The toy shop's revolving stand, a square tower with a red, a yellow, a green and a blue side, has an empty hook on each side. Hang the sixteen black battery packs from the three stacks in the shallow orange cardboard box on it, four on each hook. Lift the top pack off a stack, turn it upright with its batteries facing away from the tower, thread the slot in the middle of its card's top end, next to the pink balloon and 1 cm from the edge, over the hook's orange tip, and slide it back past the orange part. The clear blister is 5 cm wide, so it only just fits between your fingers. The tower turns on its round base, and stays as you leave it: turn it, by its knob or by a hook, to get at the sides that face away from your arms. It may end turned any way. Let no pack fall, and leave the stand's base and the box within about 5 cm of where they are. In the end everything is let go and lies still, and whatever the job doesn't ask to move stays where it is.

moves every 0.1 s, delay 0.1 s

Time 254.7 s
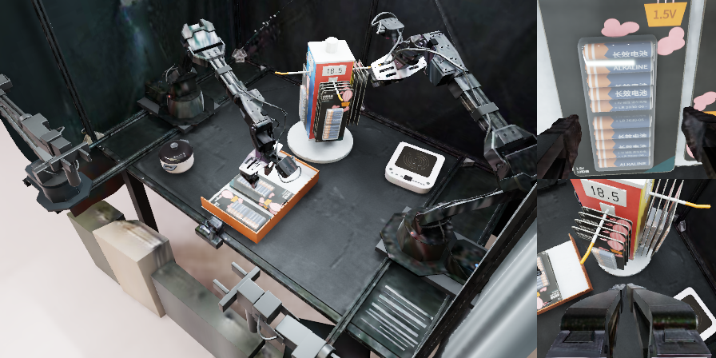C546 R571654483473580553411500455000 L495724463499600502439501421054

L500510501
L500509501
L500509502
L500508501
L500505501
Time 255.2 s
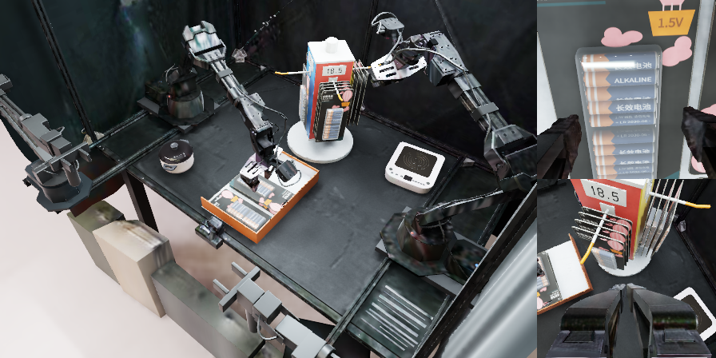C546 R571654483473580553411500455000 L495728463499600502439501421054

L500503501
L500502501
hold
hold
hold
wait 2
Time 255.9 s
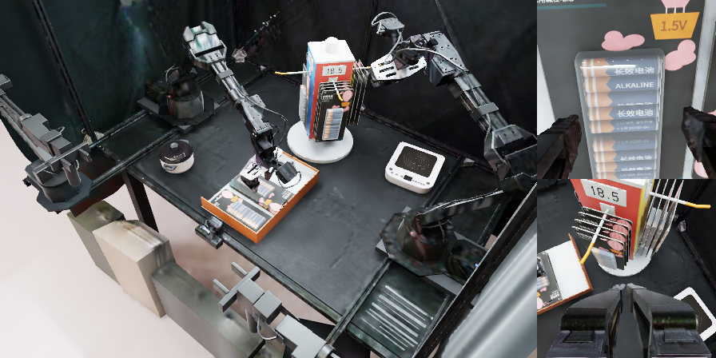C546 R571654483473580553411500455000 L495729463499600502439501421054

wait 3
L501499501
L502499503
L502499503
L503498502
L502499501
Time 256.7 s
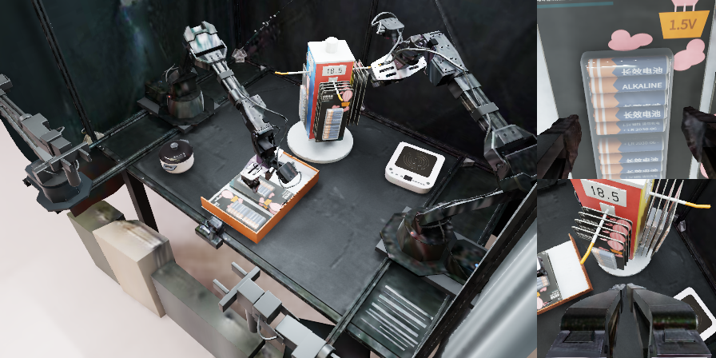C546 R571654483473580553411500455000 L495730464499600502438501421054

L502500501
L501502500
L500504500
L500506500
L500508500
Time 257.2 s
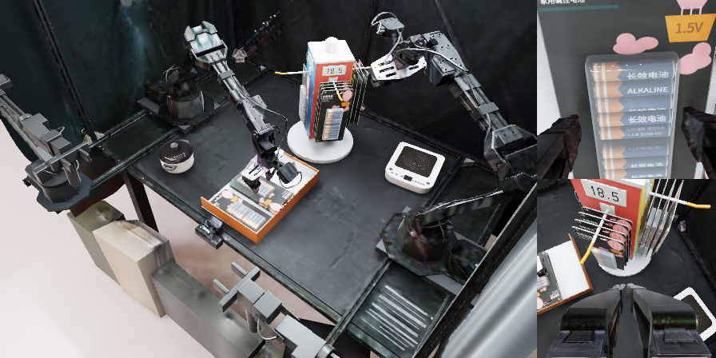C546 R571654483473580553411500455000 L496731465499600502438501421054

L501508500
L500509501
L499509501
L499507500
L500505501
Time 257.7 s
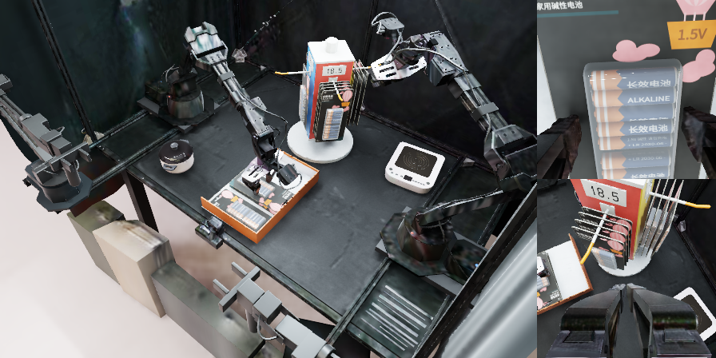C546 R571654483473580553411500455000 L496733464500600501438501421054

L500504501
L500503500
L500503501
L500503500
L500503500
hold
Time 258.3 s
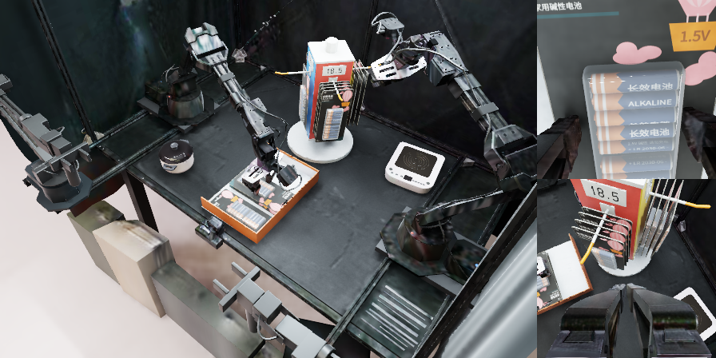C546 R571654483473580553411500455000 L496734465499600501438501421054

hold
hold
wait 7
L500500500500500501482
L500500500500500500482
L500500500500500500488
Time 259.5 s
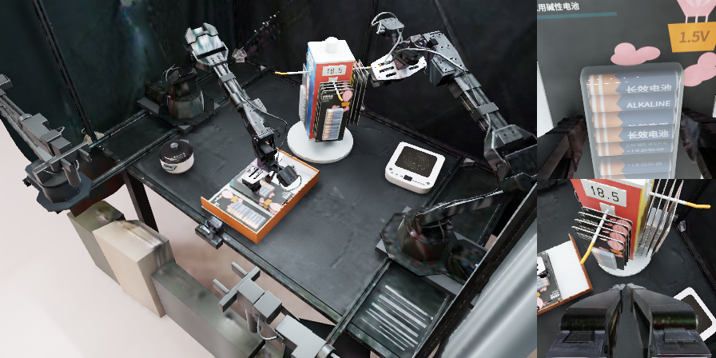C546 R571654483473580553411500455000 L496734465499600501439500421049

L500500500500500500488
L500499500500500500488
L500493500
L500487501
L501476500
L502466498
L503453497
L503445497497500498490
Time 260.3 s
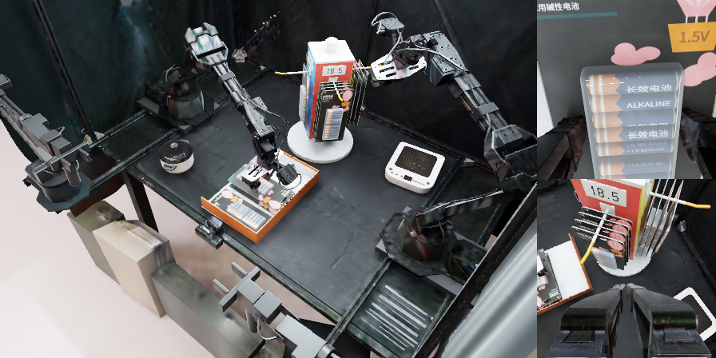C546 R571654483473580553411500455000 L495730465497600504439501421049

L503445498497499495490
L502448500496498492490
L501457505495495486490
L498464509494493481490
L494471513495493478490
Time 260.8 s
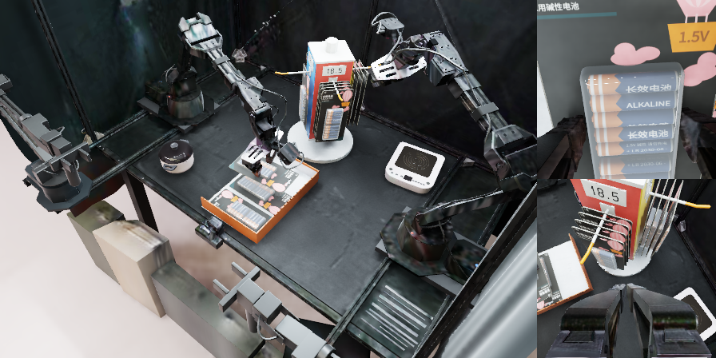C546 R571654483473580553411500455000 L497714467507600502443506418049

L493474516495493477490
L494475520495493477490
L495475523495493477490
L495477526495494477490
L494477527495494476490
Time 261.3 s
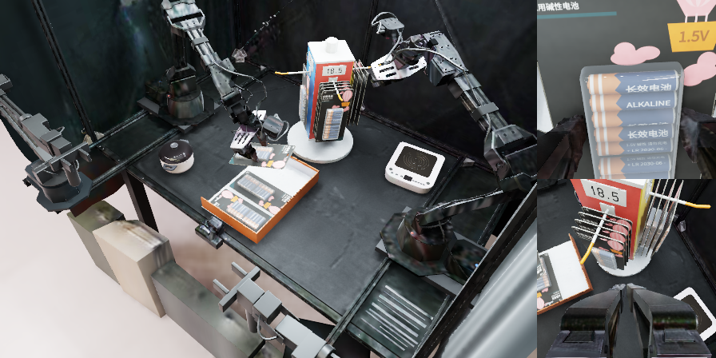C546 R571654483473580553411500455000 L495705476539592500459517411049

L494479529496494476490
L494480530496494477490
L495482530496495477490
L496483531496495477490
L497485532496495477490
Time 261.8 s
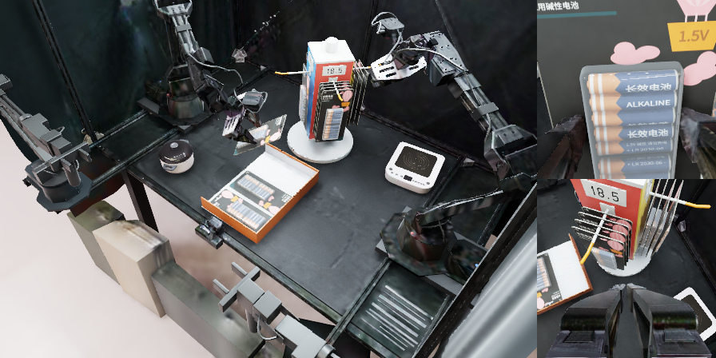C546 R571654483473580553411500455000 L493698488568574500477521405049

L498486533496495477490
L499488533497495477490
L499489533497495477490
L501489532497494476490
L502490531497494476490
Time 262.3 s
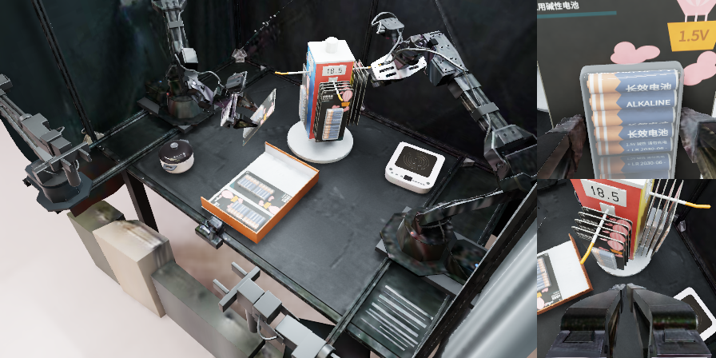C546 R571654483473580553411500455000 L492693502588548503494517402049

L504492531497495477490
L505492530496495477490
L504494520498497484490
L505496517499497485490
L507498517499496485490
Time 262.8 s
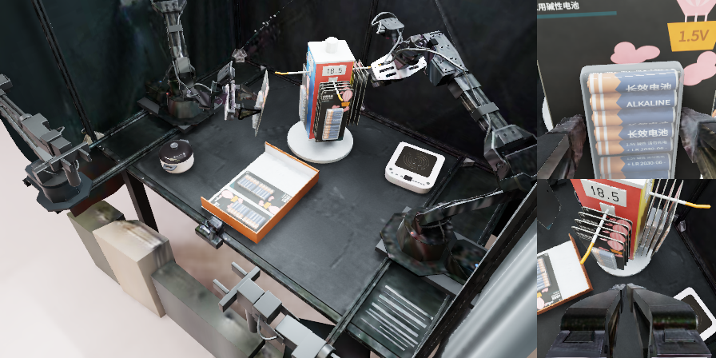C546 R571654483473580553411500455000 L494689513598520508507508401049

L507499518499496486490
L508500515501497490490
L509500510501498493490
L509501507501499495490
L508501507502499496490
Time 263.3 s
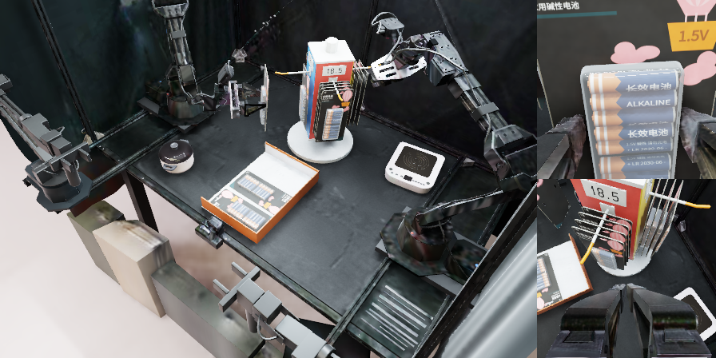C546 R571654483473580553411500455000 L497688518599506512512502401049

L507501506502499496490
L507501506501499496490
L507501506501499497490
L504502505502499498490
L501502503
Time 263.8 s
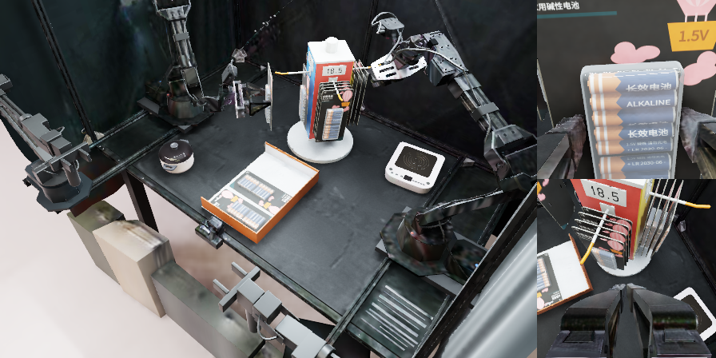C546 R571654483473580553411500455000 L500688520599502513513500401049

L500502502
L499501502
L499501502
L499501502
hold
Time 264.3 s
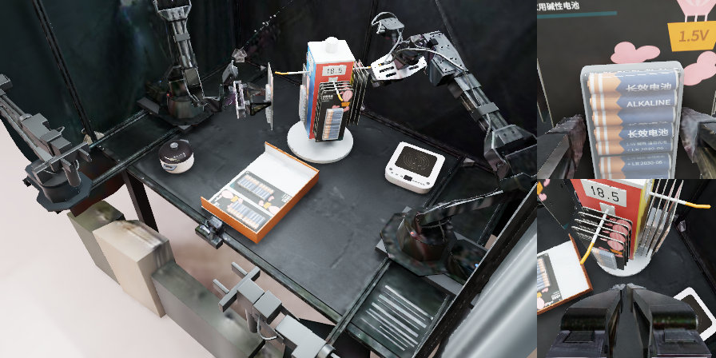C546 R571654483473580553411500455000 L501688520599502513513501401049

hold
hold
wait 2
L503501500
L506501501
L510501502
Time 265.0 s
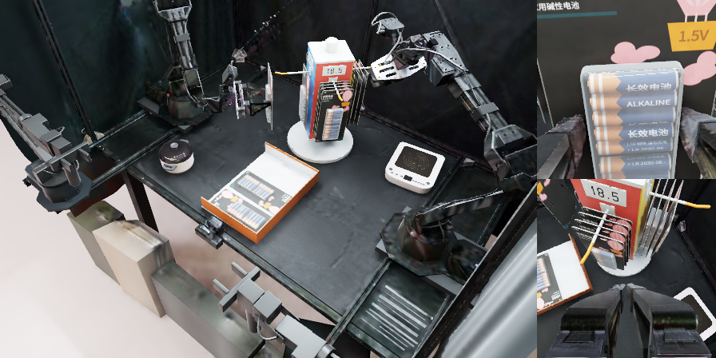C546 R571654483473580553411500455000 L501688521599501513513502401049

L512501502
L514501501
L514502500
L517502499
L519503500
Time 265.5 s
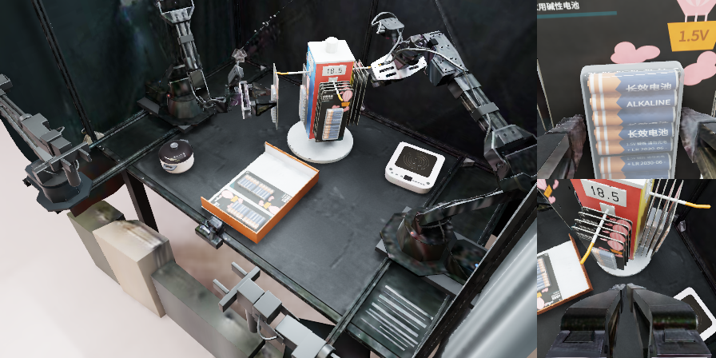C546 R571654483473580553411500455000 L505690522599501513513503401049

L526501501
L529500501
L524498500
L521498500
L519498500
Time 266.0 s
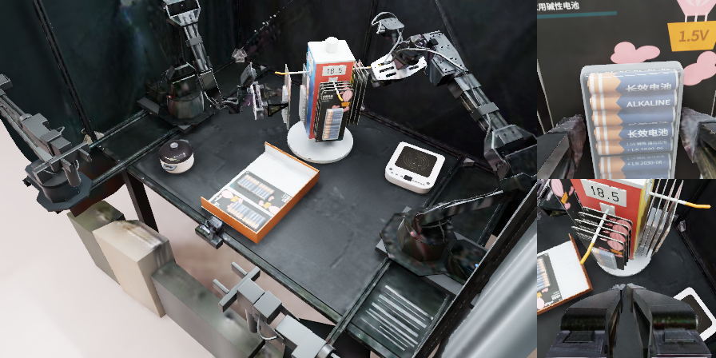C546 R571654483473580553411500455000 L514691523599501514513503401049

L519498501
L516498501
L513498500
L512498500
L511498500
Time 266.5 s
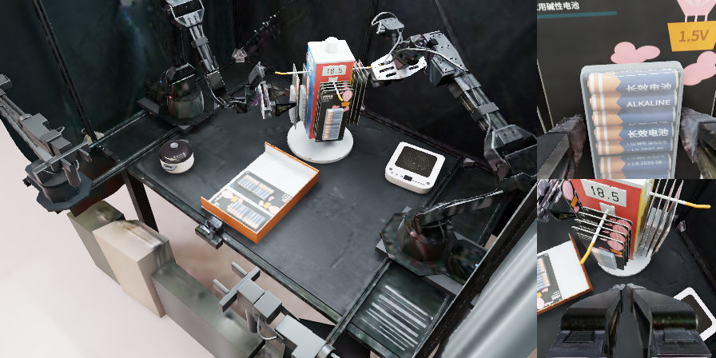C546 R571654483473580553411500455000 L520691524599501513513503401049

L512498501
L512499501
L509499500
L506499500
L503499500
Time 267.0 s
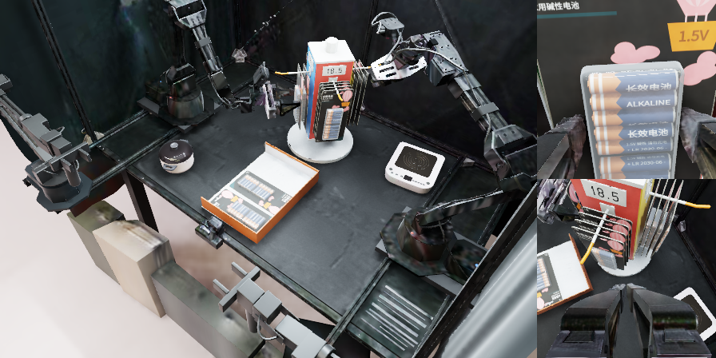C546 R571654483473580553411500455000 L524691524599501513513503401049

L503498500
L503498500
L503498500
L502498500
L501498500
hold
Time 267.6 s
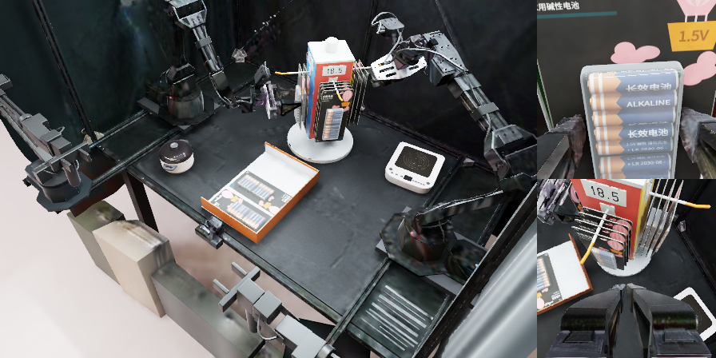C546 R571654483473580553411500455000 L524691524599502513513502401049

hold
hold
L500499501500500500514
L500499500500500500506
L500499500500500500505
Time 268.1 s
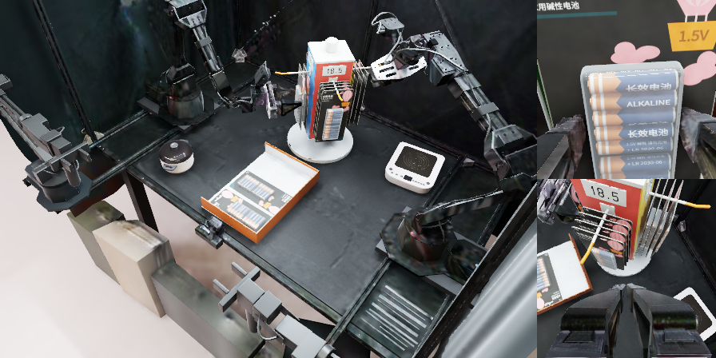C546 R571654483473580553411500455000 L524691524599502513513502401050

hold
hold
hold
L491499498
L482499497
L474501493503503503500
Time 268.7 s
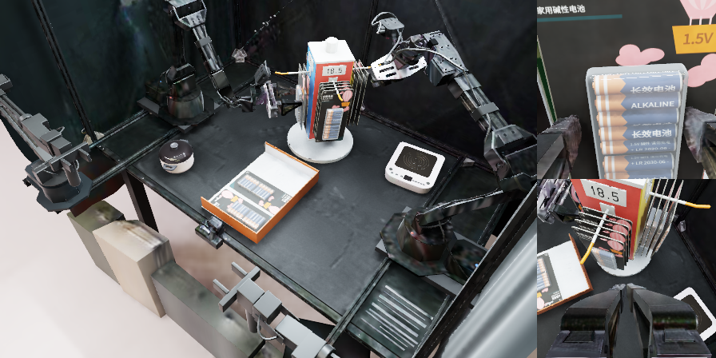C546 R571654483473580553411500455000 L524690524599502514514501401054

L470505490506504507500
L473508486509507512500
L476510482510509516500
L479512479511510518500
L479513477511510518500
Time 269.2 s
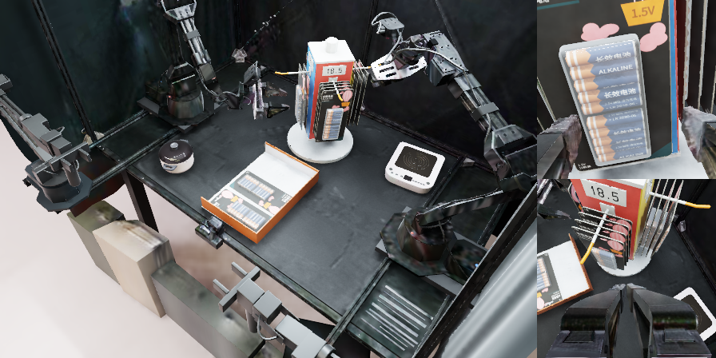C546 R571654483473580553411500455000 L514691518599514507505514401054

L481513473510511518500
L481511470509511517500
L482511467509511517500
L482511466509511517500
L482512464509512517500
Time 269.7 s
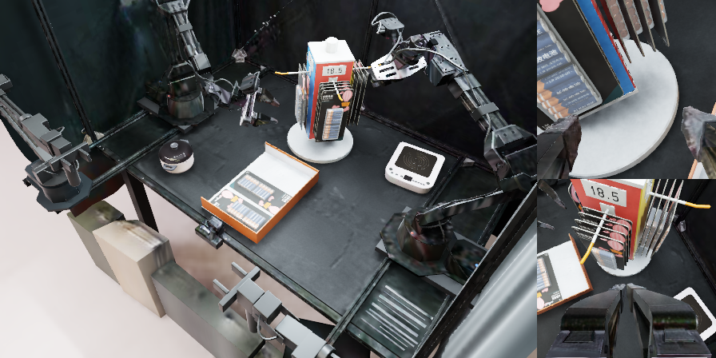C546 R571654483473580553411500455000 L506695507592539497484530406054

L482511464508512517500
L481513463508512517500
L481515462509511518500
L481515461509511518500
L482515461508511517500
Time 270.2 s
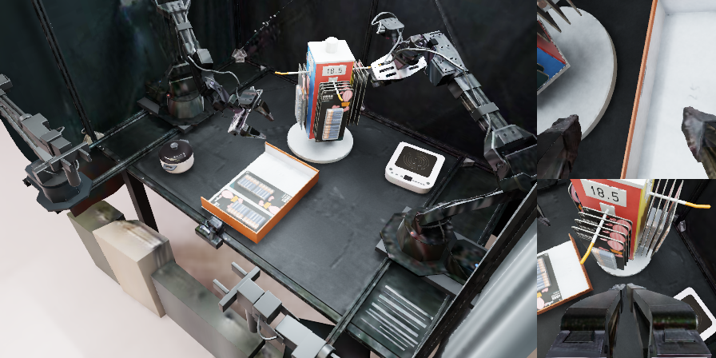C546 R571654483473580553411500455000 L500699493578562490460538417054

L482515460508512517500
L481515460508512517500
L481515460508512518500
L481515460508512518500
L482515461507511518500
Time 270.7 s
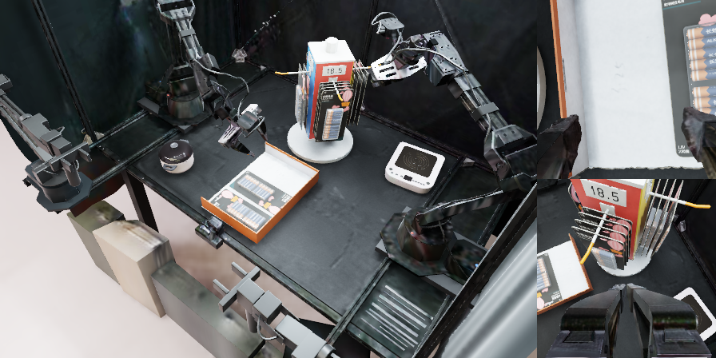C546 R571654483473580553411500455000 L493705478557581489436536433054

L481514460507512517500
L481514461507512517500
L481513461507512517500
L481513462507512517500
L481513463507512517500
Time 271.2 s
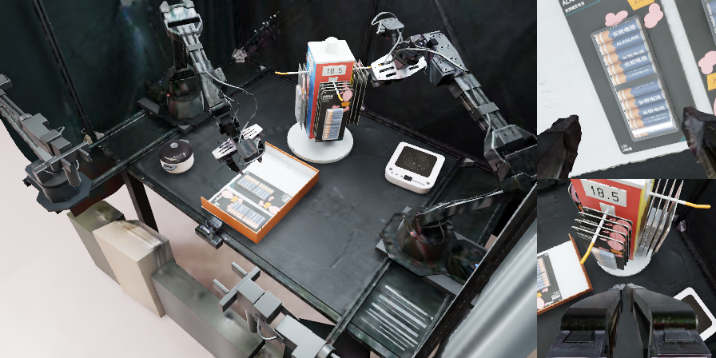C546 R571654483473580553411500455000 L487711463532594493417525451054

L482512463506513517500
L481512462506513517500
L481512462506513517500
L480512463506513517500
L486506475504532510500
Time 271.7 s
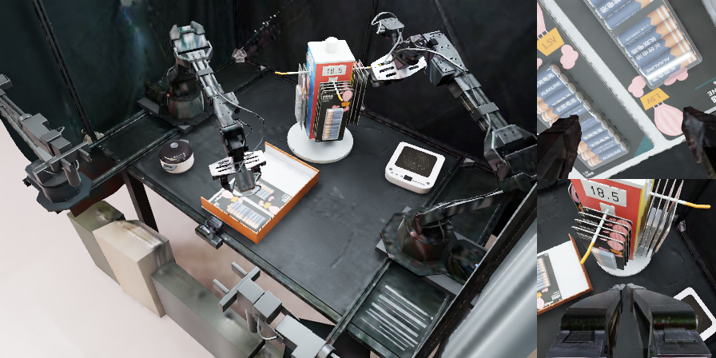C546 R571654483473580553411500455000 L481718448506600500405506471054

L491500486501551505500
L495497493499561501500
L496497494499563501500
L495497495499564500500
L495498496499564500500
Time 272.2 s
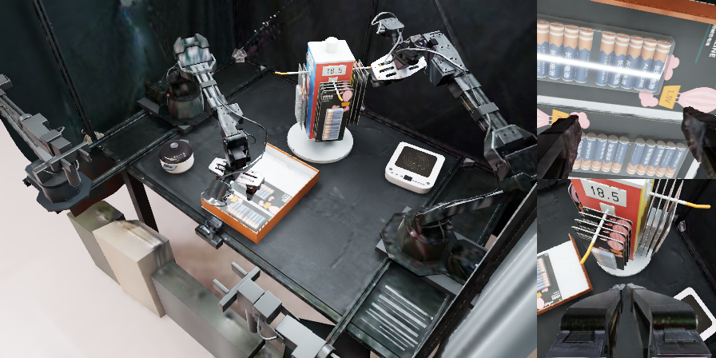C546 R571654483473580553411500455000 L479719444499600503414498552054

L495497496498563500500
L495497496498563501500
L495497497499563501500
L495497498499563501500
L495496498499563501500
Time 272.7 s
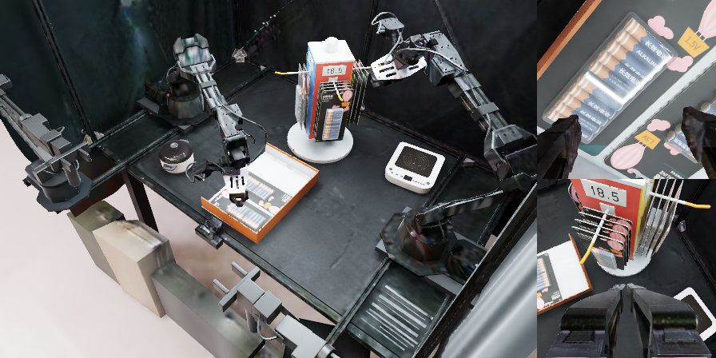C546 R571654483473580553411500455000 L479719443500600503501497600054

L495497498499563501500
L496507499499540500500
L497516500499516500500
L497520500499503500500
L496515500
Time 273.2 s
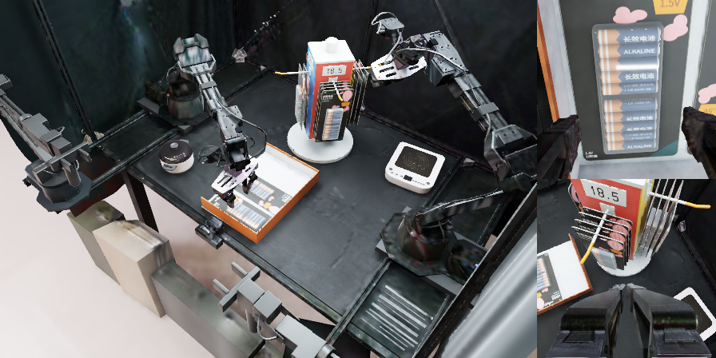C546 R571654483473580553411500455000 L478722443500600501561499579054

L496515501
L496514501
L496515501
L497513501
L497512501
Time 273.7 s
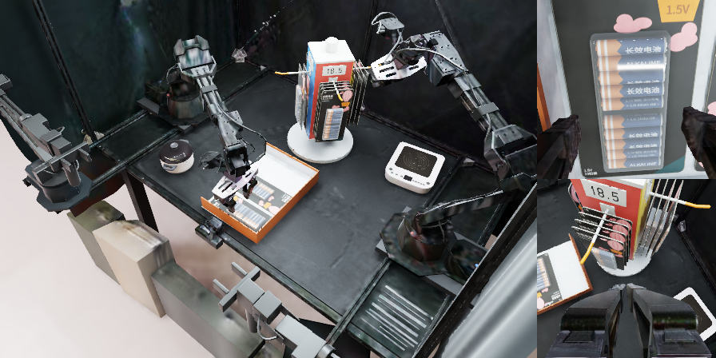C546 R571654483473580553411500455000 L478727443500600501562499579054

L497512502
L497512501
L497511502
L498507501
L498504501
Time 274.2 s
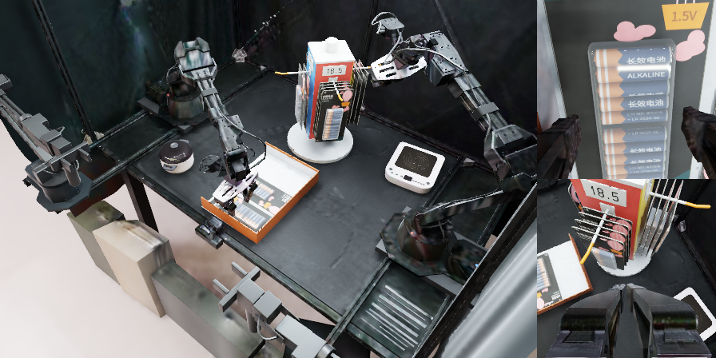C546 R571654483473580553411500455000 L478731443500600501562499579054

L497503502
L498502501
L498502501
L498502501
L498501501
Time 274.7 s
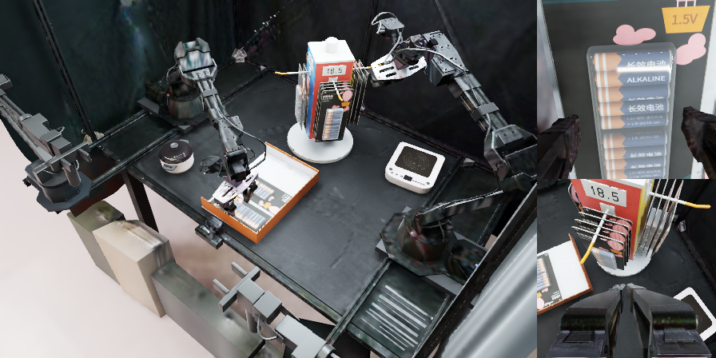C546 R571654483473580553411500455000 L478732444500600501562499578054

hold
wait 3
L501500500
L502501500
L502502501
L502503501
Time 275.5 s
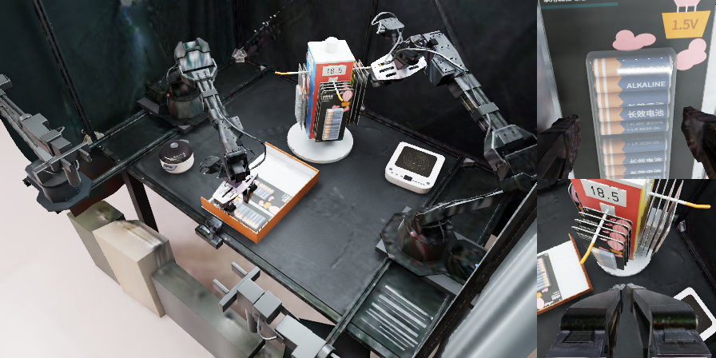C546 R571654483473580553411500455000 L478733444500600501562499579054

L502505501
L502507501
L502509501
L501512502
L501510502
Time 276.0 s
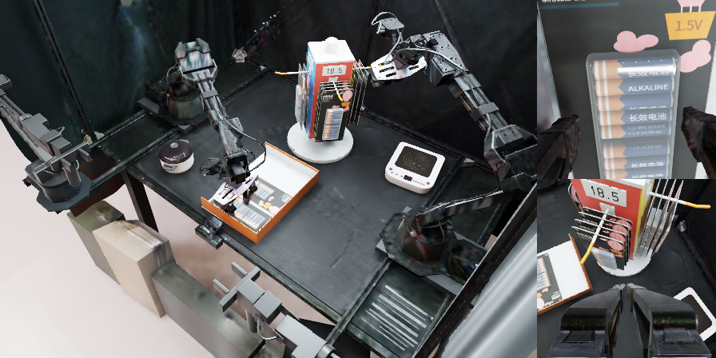C546 R571654483473580553411500455000 L478734444500600501562499578054

L501509502
L502509502
L502507501
L501505501
L501503501
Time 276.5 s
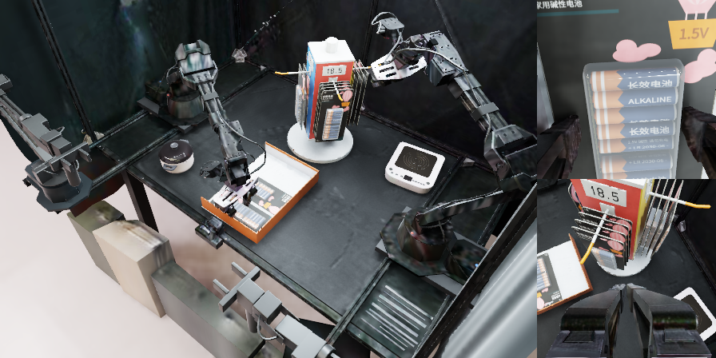C546 R571654483473580553411500455000 L478737444500600501562499579054

L501503501
L501503501
L501503501
L501502501
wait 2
L501501501500501501482
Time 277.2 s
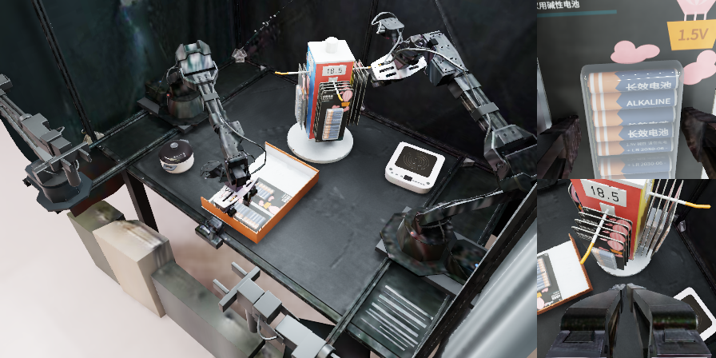C546 R571654483473580553411500455000 L478737444500600501562499578054

L501501501500501501482
L500500500500500500488
L500500500500500500488
L501500501500500500488
L500495500
L500490501
L500481501
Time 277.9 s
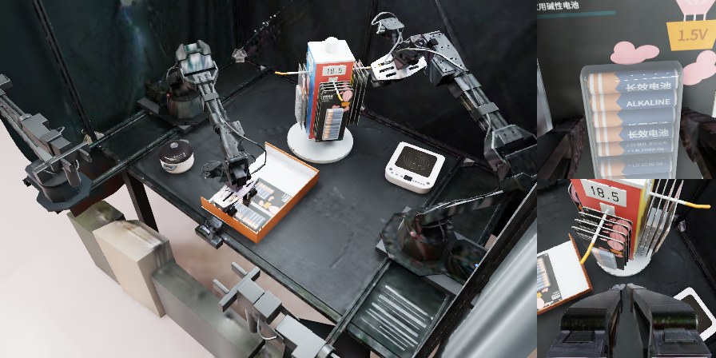C546 R571654483473580553411500455000 L478737444499600501563500578049

L501471499
L502460497
L502452494497500498490
L503444493496500498490
L502442494496500498490
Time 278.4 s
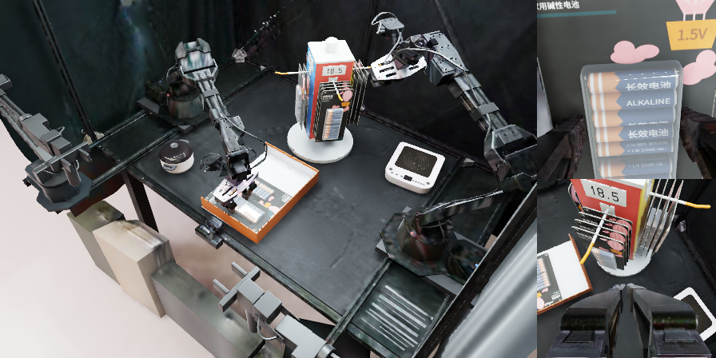C546 R571654483473580553411500455000 L478730446497600505563498578049

L502447494496500498490
L502452494496500498490
L502465495496479498490
L501474495496458497490
L501479495496446497490
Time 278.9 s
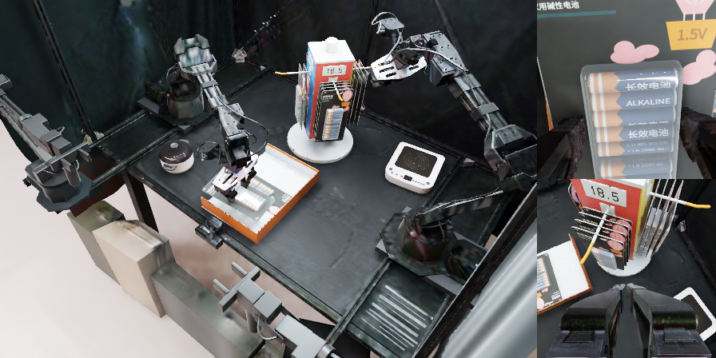C546 R571654483473580553411500455000 L478718445497600505550497587049

L501480495496445497490
L501480495496445497490
L501480495496444497490
L501480494496444497490
L501480494496444497490
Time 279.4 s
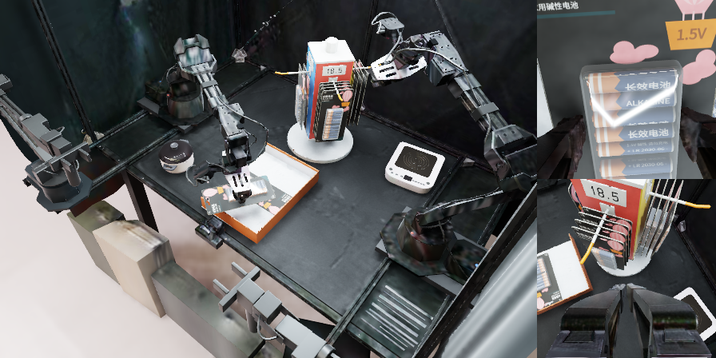C546 R571654483473580553411500455000 L478718445497600506463494593049

L501480494496445497490
L501481494496445497490
L502482494496445497490
L502482494496444497490
L502483494497444497490
